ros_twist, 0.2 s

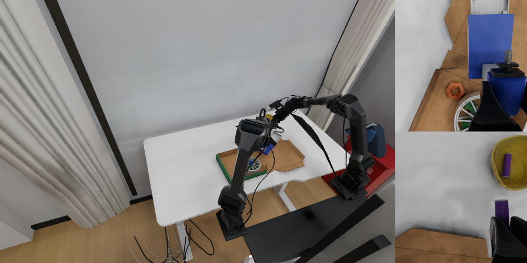R 483 -212 118, 42 -3 -91, 25 -96 15, 13. L 310 -28 148, 19 -37 -91, -88 -47 1, 34. Camera -323 530 961, 70 -20 -69, -28 -96 -1

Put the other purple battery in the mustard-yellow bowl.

right_twist: {linear: {x: 0.218, y: -0.104, z: -0.051}, angular: {x: 0.29, y: 0.23, z: -0.40}}
right_gripper: {position: 0.000}
left_twist: {linear: {x: 0.000, y: 0.000, z: 0.000}, angular: {x: 0.00, y: 0.00, z: 0.00}}
left_gripper: {position: 0.020}
